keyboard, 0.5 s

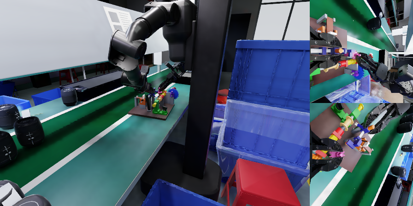R 46 390 1242, -69 71 -14, -26 -7 96, 16. L -29 367 1116, 29 50 82, 94 1 -34, 20. Camera 533, 0 38 92, 100 0 0

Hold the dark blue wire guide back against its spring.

R> f11 x16 L> x20
